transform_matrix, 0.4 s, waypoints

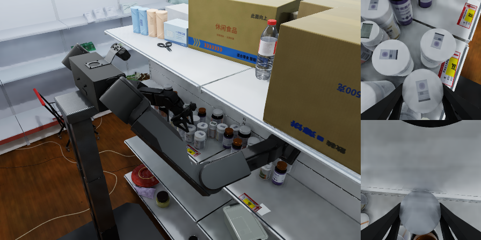R 559 -500 113, 66 5 -75, 8 -100 0, 52. L 379 -69 81, 26 -56 -78, -91 -42 0, 52. Camera -298 -921 870, 49 67 -56, 81 -59 0
right matrix: 0.744 0.077 0.664 0.559 0.056 -0.997 0.053 -0.500 0.666 -0.002 -0.746 0.113; gripper: 0.052
left matrix: 0.330 -0.907 0.264 0.379 -0.710 -0.422 -0.564 -0.069 0.622 -0.001 -0.783 0.081; gripper: 0.052

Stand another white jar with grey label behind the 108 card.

right matrix: 0.741 0.069 0.668 0.559 0.049 -0.998 0.049 -0.500 0.670 -0.004 -0.742 0.113; gripper: 0.012
left matrix: 0.329 -0.910 0.252 0.377 -0.715 -0.414 -0.564 -0.074 0.617 0.005 -0.787 0.077; gripper: 0.012
